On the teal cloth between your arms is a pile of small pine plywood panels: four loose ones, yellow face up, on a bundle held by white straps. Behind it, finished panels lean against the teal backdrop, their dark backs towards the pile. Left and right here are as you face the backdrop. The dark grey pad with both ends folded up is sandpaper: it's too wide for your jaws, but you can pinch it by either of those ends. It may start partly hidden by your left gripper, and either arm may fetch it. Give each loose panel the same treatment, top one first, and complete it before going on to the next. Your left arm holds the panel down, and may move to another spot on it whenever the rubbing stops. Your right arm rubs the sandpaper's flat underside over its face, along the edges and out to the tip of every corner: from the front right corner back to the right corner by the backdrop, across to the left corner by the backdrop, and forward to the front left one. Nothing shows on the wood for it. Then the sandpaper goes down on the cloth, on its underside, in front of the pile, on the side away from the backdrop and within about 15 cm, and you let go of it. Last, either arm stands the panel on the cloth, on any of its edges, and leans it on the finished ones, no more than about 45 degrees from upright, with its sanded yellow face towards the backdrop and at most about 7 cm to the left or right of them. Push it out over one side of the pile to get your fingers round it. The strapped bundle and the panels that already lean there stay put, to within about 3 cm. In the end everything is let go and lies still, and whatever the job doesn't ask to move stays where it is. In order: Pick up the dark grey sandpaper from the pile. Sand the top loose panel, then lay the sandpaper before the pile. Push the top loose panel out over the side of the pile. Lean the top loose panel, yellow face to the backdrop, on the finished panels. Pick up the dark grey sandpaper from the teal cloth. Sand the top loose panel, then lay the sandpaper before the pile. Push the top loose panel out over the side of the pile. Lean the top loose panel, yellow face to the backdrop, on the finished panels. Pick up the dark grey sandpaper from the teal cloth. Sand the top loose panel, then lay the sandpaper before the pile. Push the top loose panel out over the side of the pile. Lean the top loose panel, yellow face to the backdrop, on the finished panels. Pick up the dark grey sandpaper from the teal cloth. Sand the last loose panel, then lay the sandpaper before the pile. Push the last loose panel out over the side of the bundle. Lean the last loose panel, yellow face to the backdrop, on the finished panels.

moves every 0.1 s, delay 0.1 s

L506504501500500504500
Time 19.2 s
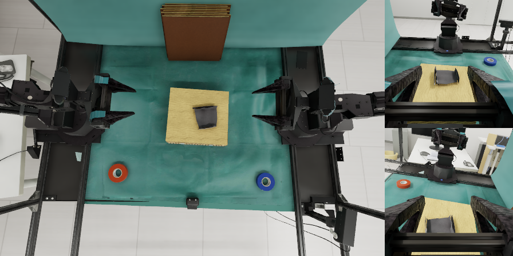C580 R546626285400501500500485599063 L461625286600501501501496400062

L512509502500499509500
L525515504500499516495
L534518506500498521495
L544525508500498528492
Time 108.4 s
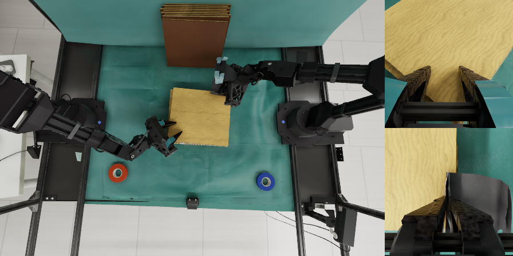C580 R527676313455590500511505599003 L491677277572549549556500417038

R451505494500498502498 L496508496
R451504493 L496508496
R451502493 L496508497
R452502492 L496507496
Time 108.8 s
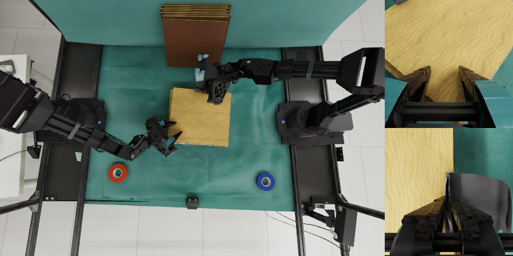C580 R511677315454589501511505599003 L491677277572549549556500417038

R453502491499497500498 L496507496
R453502490499497500498 L496508496
R453502489 L496508496
R462503488 L496508497
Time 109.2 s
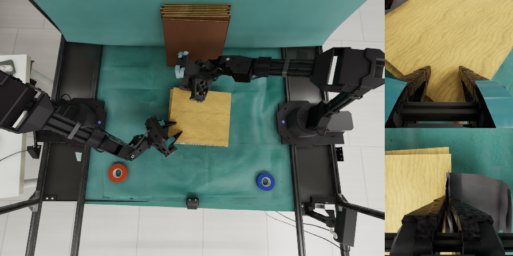C580 R495677317454589501511505599003 L491677277572549549556500417038

R471503485500497500498 L496508496
R483502483500497500498 L496508496
R490502481499496500498 L496508496
R494502480499497500498 L496508496
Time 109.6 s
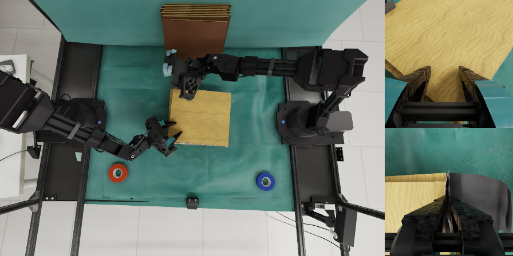C580 R489677319454589501511504599003 L491677277572549549556500417038

R494502480499497500498 L496508496
R495502480499497500498 L496508496
R495502480499497500498 L496508497
R495501480499497500498 L496508496
R496502481499497500498 L496508496
R495502480499496500498 L496508496
R496502480499496500498 L496508496
R496502480499497500498 L496508496
R496502480499497500498 L496508497
R496502480499497500498 L496508496
R496502480499497500498 L496507496
R496502480499497500498 L496508496
R496502481499497500498 L496508496
R496502480499497500498 L496508496
R496502480499497500498 L496508496
R496502481499497500498 L496508496
R496502480499497500498 L496508496
R500500500500500500498 L496508496
L496508496
L496508496
L496507496
R500495499 L496508496
R500489500 L496508496
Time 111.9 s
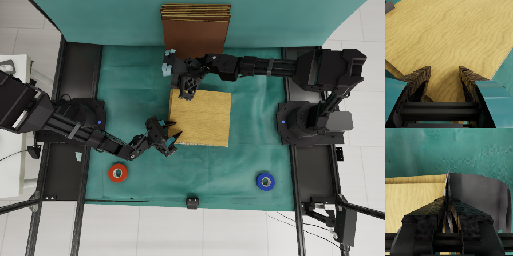C580 R489677319454589501512505599003 L491677277572549549556500417038

R503485497 L496507496
R506479496 L496508496
R523479490499500502498 L496508496
R538481483499499503498 L496508496
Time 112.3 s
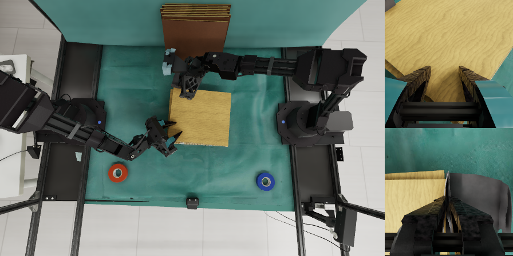C580 R493677319457590501512505599003 L491677277572549549556500417038

R552482477498498504498 L496508496
R559485472498497504498 L496508496
R562487471498498504498 L496508496
R563489473498498504498 L496508496
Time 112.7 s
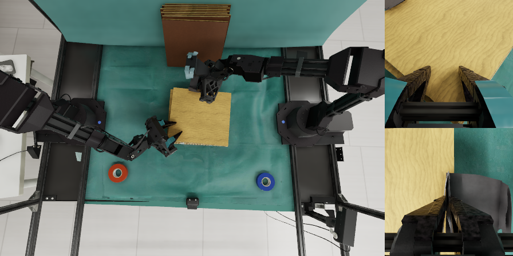C580 R514675313457590498510507599003 L491677277572549549556500417038

R554492480498499504498 L496508496
R545495485499499504498 L496507496
R531497489 L496508496
R521497491 L496508496
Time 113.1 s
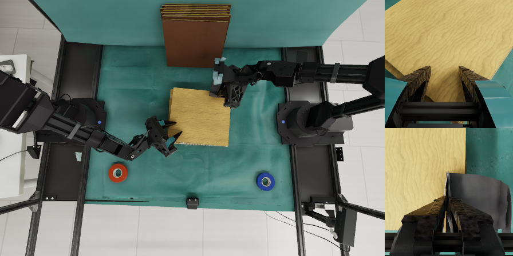C580 R532674309455589497509509599003 L491677277572549549556500417038

R510496493 L496508496
R503496494 L496508496
R499495495 L496508496
R498494495 L496507496
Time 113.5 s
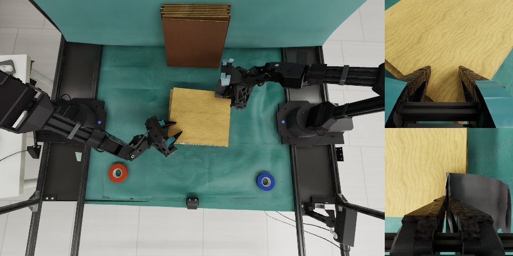C580 R535675308455589496509509599003 L491677277572549549556500417038

R498495494 L496507496
R498494495 L496507496
R499496496 L496508496
R499498496 L496508496
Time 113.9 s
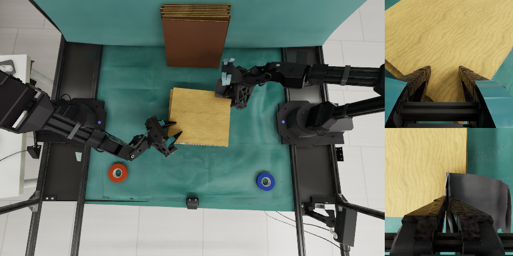C580 R534674308454589497510509599003 L491677277572549549556500417038

R499499496 L496508496
R499499497 L496508496
R499500498 L496508496
L496508496
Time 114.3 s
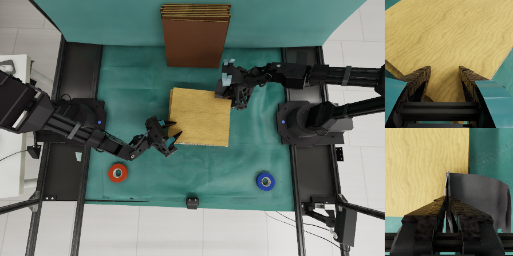C580 R534673307453588496509509599003 L491677277572549549556500417038

L496508496
R492505500 L496508496
R485511500 L496508496
R482512500 L496508496
R483508501 L496508496
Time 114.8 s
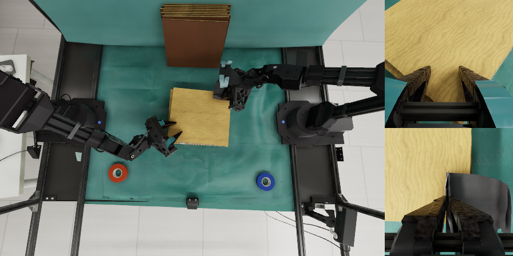C580 R531676307454588496509509599003 L491677277572549549556500417038

R478505501 L496508496
R471503500 L496508496
R463502500 L496508496
R458503499 L496508496
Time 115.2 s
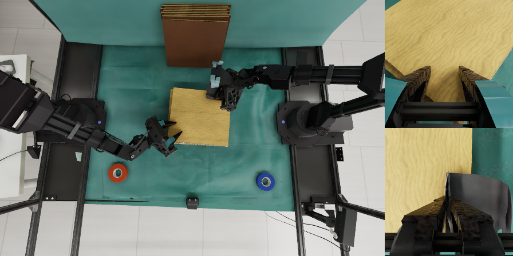C580 R522677307453588497509509599003 L491677277572549549556500417038

R456504500 L496507496
R455503501 L496507496
R455503502 L496507496
R455503502 L496508496
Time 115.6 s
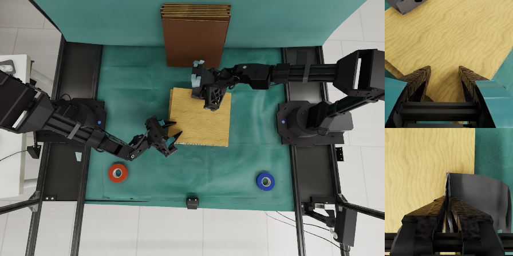C580 R507677308452588496509509599003 L491677277572549549556500417038

R455503503 L496508496
R456504503 L496507496
R463504502 L496508496
R470504501 L496508496
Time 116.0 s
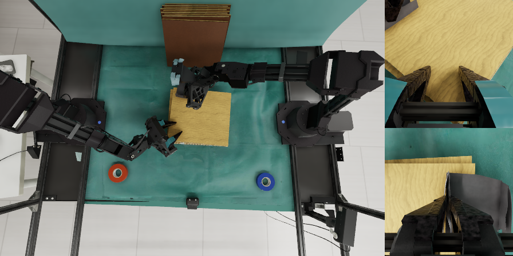C580 R492677309452588496509509599003 L491677277572549549556500417038

R483504500 L496508496
R493504500 L496508496
R497503499 L496508496
R498503499 L496507496
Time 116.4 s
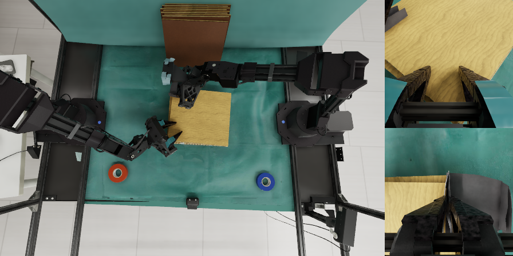C580 R488677310453588496509509599003 L491677277572549549556500417038

R498503499 L496508496
R498503499 L496508496
R498503499 L496508496
R499503499 L496508496
R499503499 L496507496
R499503499 L496508496
R499503498 L496508496
R499503498 L496508496
R499503499 L496508496
R499503499 L496508496
R499503499 L496507496
R500503499 L496508496
R500503494504500498498 L496508496
R499502489507500498498 L496508496
R498501477509499498498 L496508496
